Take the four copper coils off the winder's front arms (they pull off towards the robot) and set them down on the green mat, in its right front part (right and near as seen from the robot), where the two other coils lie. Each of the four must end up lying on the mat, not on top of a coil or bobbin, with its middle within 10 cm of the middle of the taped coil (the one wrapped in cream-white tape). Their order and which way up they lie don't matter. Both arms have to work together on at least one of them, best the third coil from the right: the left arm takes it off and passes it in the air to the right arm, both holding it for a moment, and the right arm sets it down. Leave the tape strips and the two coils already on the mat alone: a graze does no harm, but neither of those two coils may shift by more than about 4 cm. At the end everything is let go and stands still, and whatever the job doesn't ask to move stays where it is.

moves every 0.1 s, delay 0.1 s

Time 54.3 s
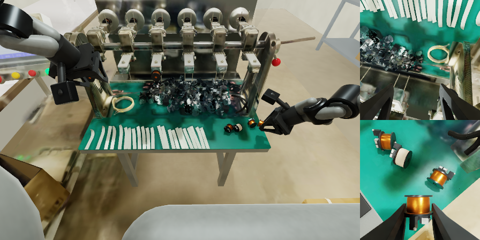C545 R572620358455582535562500579029e610523275 L441567353519589541403522497054e417504255

R499511502 L488498505502500506500
R499509502 L490499504501501506500
R499508502 L491499504501501505500
R498506502 L493499504501500504500
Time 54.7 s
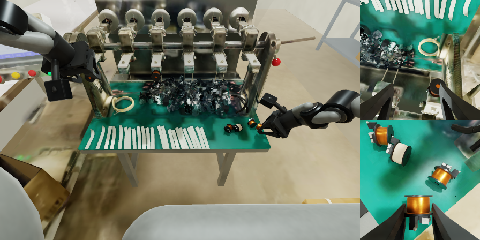C545 R572624358455582535562500579029e609526276 L436566355512589544401515497054e417504256

R498505502 L493500503501500504500
R498504502 L493501502501501505500
R498504502 L493500502501501504500
R499504502 L494500503501500503500
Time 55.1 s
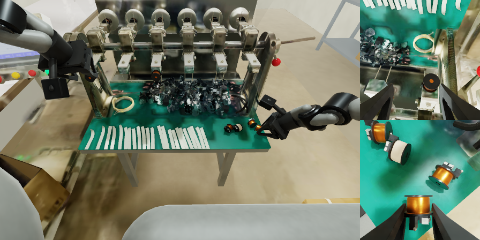C545 R571626358455582535562500579029e609527277 L433565357508588546401510497054e417504256

R499504502 L495501503500500503500
R498503502 L495501502500500503500
R498503502 L496501501500501503500
R498503502 L495502500500501503500
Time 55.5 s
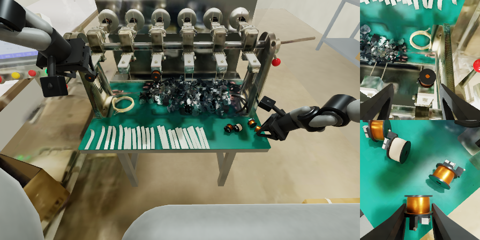C545 R571627358455582535562500579029e609528278 L431564358505588547400508497054e418504256

R499502502 L495502501500500503500
R499503502 L495502501500500503500
R499503502 L495501502500500503500
R498503501 L495501502501500503500
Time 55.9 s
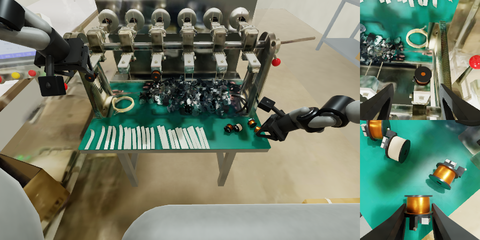C545 R571628359455582535562500579029e609529278 L430564359503587548400505497054e418504257

R499503501 L495501502501501503500
R499503502 L495501501500501503500
R499503502 L497501501500501503500
R498502502 L497502500
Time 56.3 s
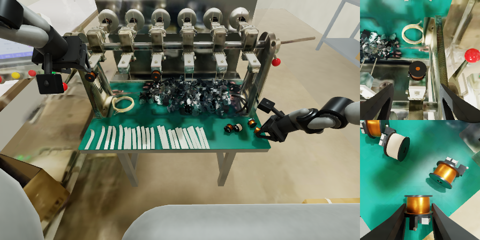C545 R572629359455582535562500579029e609529278 L428563361500586551400502497054e418504257

R498501502501500500517 L499503498
R498500502501500500517 L500502498
R499500501500500500515 L500502498
L500503498
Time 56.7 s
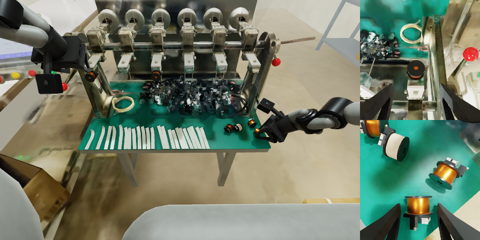C545 R571629359455582536562500579043e609529278 L427563361499586551400501497054e418504257

L500503498
R498500502 L500502498
R498500502 L500502498
L500503498
L500503498
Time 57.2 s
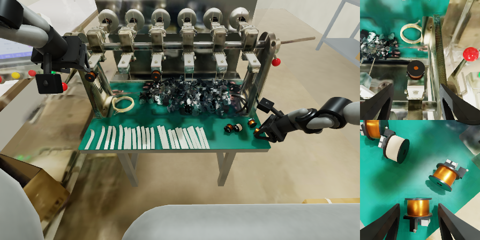C545 R571629359455582536562499579044e609530279 L427563361499586551400501497054e418504257

L500502498
L500502498
L500502498
L500503498
L500503498
L500502499
L500502499
L500502499
L500502499
L500502499
L501502499
L501502499
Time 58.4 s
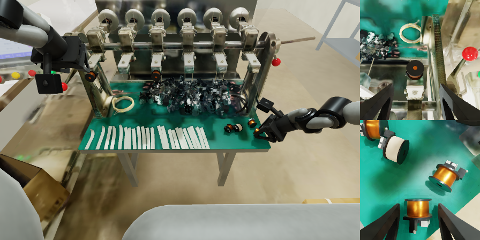C545 R571629359455582536562499579044e609529278 L427563361499586551400500497054e418504257

L501502499
hold
L500502499
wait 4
R500482497
R500463495
R494457498504496498511
R492464500506493495511
R482476496507489493506
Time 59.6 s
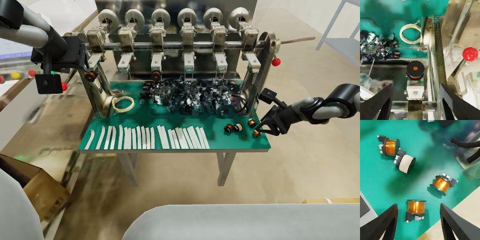C545 R568617359455582536559496581051e610522275 L427563361499586551400500497054e418504257

R478481495508487492500
R478482496508486492500
R477480498508486492500
R476480499509486492500
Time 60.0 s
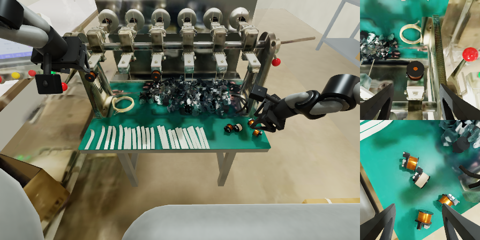C545 R560609357457583536542482589054e609517273 L427563361499586550400500497054e418504257

R473482497509485492500
R472482497508485492500
R473481498508485492500
R474481498509485492500
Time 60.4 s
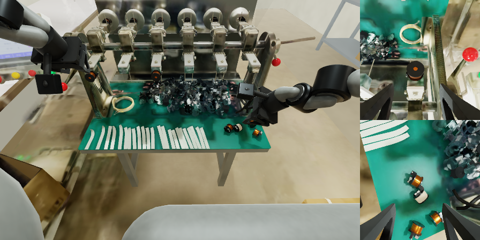C545 R550602356460583538520467592054e607513273 L427563361499586550400500497054e418504257

R474482496508485492500
R473482495508486492500
R473481496508485492500
R472482495508485492500
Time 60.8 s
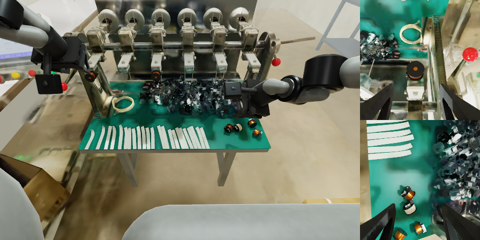C545 R540594355461583541498455589054e604509274 L427563361499586550400500497054e418504257

R474483496508485492500
R473483495507485492500
R473483495507485492500
R473483495508484492500e493494504
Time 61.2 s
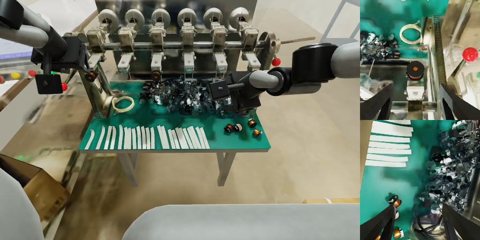C545 R530587355463582543475447581054e601505276 L427563361499586550400500497054e418504257

R474485495508484492500e493495504
R475486496507485492500
R474484497508485492500
R474485498508484492500
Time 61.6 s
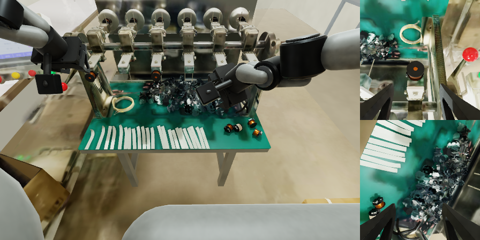C545 R521581354464582544453443567054e597502278 L427563361499586550400500497054e418504257

R475487498508484492500
R474486499508485492500
R473485502508486492500
R469484504508485492500
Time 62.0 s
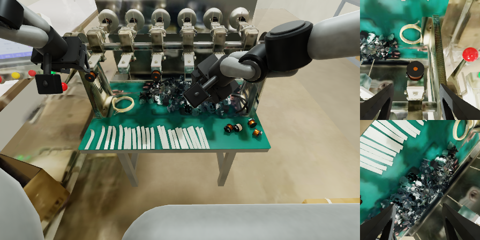C545 R511575353463581546434443548054e592499280 L427563361499586550400500497054e418504257

R467485505508485491500
R468488507508485491500
R469490508508485492500
R483496504504491495500
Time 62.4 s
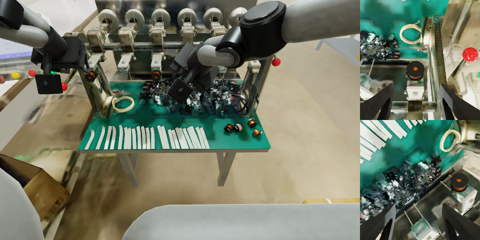C545 R498569357462579548420446526054e585497285 L427563361499586550400500497054e418504257

R486497504504492495500
R485497506505491494500
R482495507505491494500e490504510
R487497501502494497500e495504506
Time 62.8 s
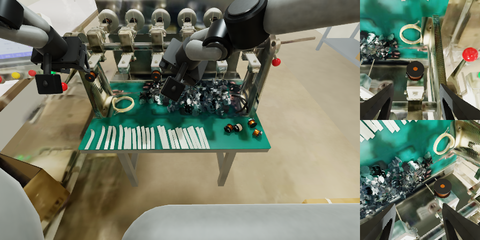C545 R492567360462579549414451513054e580497288 L427563361499586550400500497054e418504257

R492500501501495498500
R495504502501495496500
R493502502502495497500
R493502500502496497500
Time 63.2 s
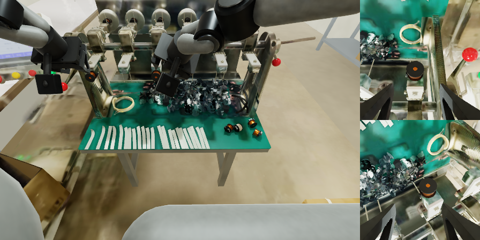C545 R487565361462578549412454505054e577498290 L427563361499586550400500497054e418504257

R495502500501497498500
R495501501501497498500
R496500501501497498500
R495500501501497498500
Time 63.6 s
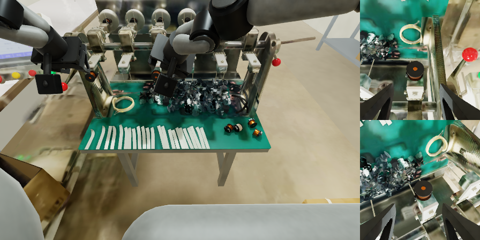C545 R485565362462578549410456500054e575498291 L427563361499586550400500497054e418504257

R496501501501497498500
R497501500
R499502499
R500502499
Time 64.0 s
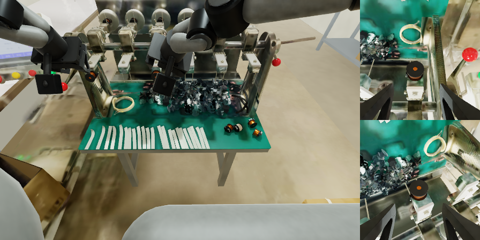C545 R484564363461578549410457497054e574498292 L427563361499586550400500497054e418504257

R501502499
R501502499
R501502499
R501502499
R501502499
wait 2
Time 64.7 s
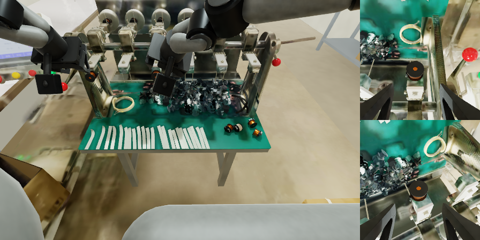C545 R484564363461578549410457497054e574498292 L427563361499586550400500497054e418504257

R499505503 L501505504
R497509506 L501509508
R494511508 L501512510
R493511507 L501510511
R493510507 L502509512501499500500
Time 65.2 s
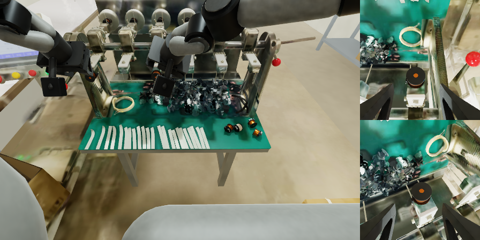C545 R483568365462578549409458498054e572500294 L427567363498587549400500498054e418506260

R493510507 L502510512
R492510507501499500500 L501511512
R493507503 L499507509
R493508503 L499507508
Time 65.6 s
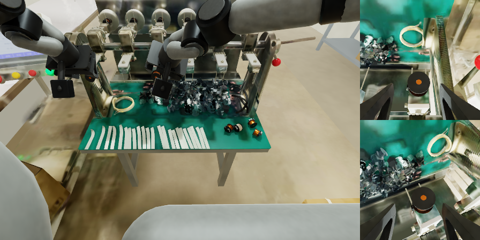C545 R482571369463579550409459497054e570503297 L428571366499587549400500497054e418508264

R493509506 L499509509
R494509504 L499509508
R494507502 L500507506
R495506503 L499505507
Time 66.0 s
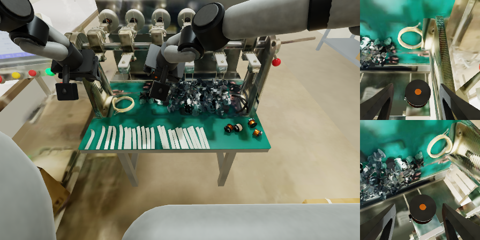C545 R480574370463579550409459497054e568505299 L428575368498587549400499497054e418510266

R496504502500500501460 L499502505501499499460
R497502500500500501460 L500501503501499499460
R497501499500500501462 L500499502501499500461
R499501500500500500472 L500499502501499500472
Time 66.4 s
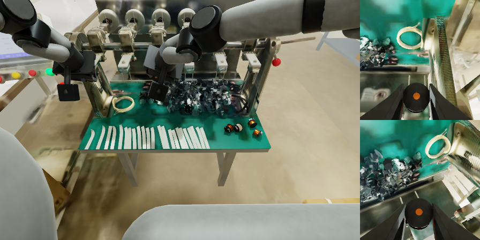C545 R479575371462578550409458496030e567506299 L428576369498587549400499497029e418511267

R499501500500500500472 L500499502501499499472
R499501500500500500472 L500498503501499500472
R499501497 L500499500
R499501494 L501499498
R500500490 L500498498
R499501484 L502498498
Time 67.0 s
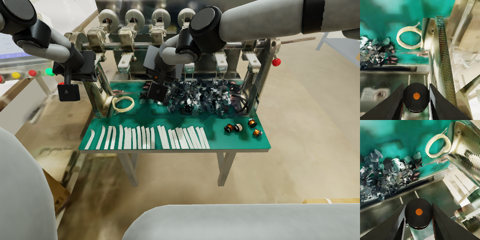C545 R479575371462578551409458497030e567506299 L428576369497587549400499496029e418511267

R498501478 L502499496
R500499487 L502499496
R506499494 L502500492
R509500492 L503500488
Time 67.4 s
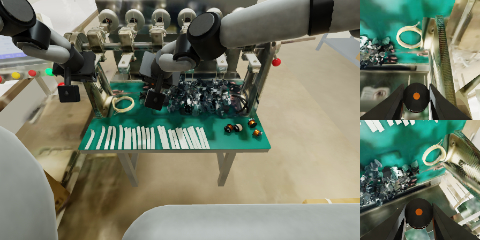C545 R477576364461578549409458495030e569505298 L428576369497586550400499496029e418510265

R508502487 L502499486
R506500487500501500490 L499497489
R511502493500502499490 L498496493
R514503497500502498490 L500497495
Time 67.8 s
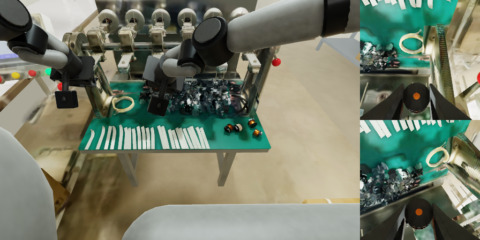C545 R480577359462579549409459496030e571503296 L429577363498587549400500497029e417509262

R517505500500502498490 L501498497
R516504499500502498490 L501498497
R515504499500502498490 L500497497
R515504499500502498490 L501497496
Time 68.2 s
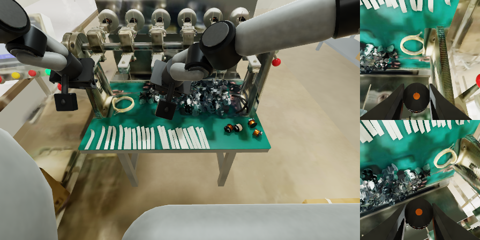C545 R485579358465580549408461498030e573502294 L429577361498587549400500497029e417508260

R516504499500502498490 L500497496
R515504499501502498490 L500498497
R515504500501502498490 L502499498502500500490
R515504500500502498490 L506500498
